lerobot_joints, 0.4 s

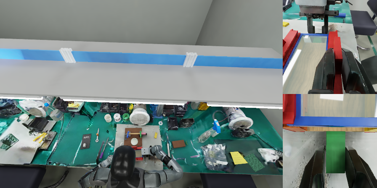R joints -32 -63 42 -22 8 24 58, 187 -108 14, -6 49 -87, 99 12 0, 20. L joints 1 50 -32 -33 -20 2 -37, 130 -12 80, 12 -96 -23, -99 -13 0, 8. Camera -48 -66 1090, 64 3 -76, 7 -100 2
{"right_j1.pos": -32.3, "right_j2.pos": -62.7, "right_j3.pos": 41.9, "right_j4.pos": -22.3, "right_j5.pos": 7.7, "right_j6.pos": 24.0, "right_j7.pos": 57.8, "right_grip.pos": 25, "left_j1.pos": 0.9, "left_j2.pos": 50.0, "left_j3.pos": -32.1, "left_j4.pos": -32.6, "left_j5.pos": -20.3, "left_j6.pos": 1.5, "left_j7.pos": -37.4, "left_grip.pos": 10}

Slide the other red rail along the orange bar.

{"right_j1.pos": -32.5, "right_j2.pos": -62.4, "right_j3.pos": 42.0, "right_j4.pos": -22.1, "right_j5.pos": 7.7, "right_j6.pos": 23.9, "right_j7.pos": 57.8, "right_grip.pos": 50, "left_j1.pos": 0.6, "left_j2.pos": 49.8, "left_j3.pos": -32.5, "left_j4.pos": -32.7, "left_j5.pos": -20.5, "left_j6.pos": 2.1, "left_j7.pos": -37.2, "left_grip.pos": 0}
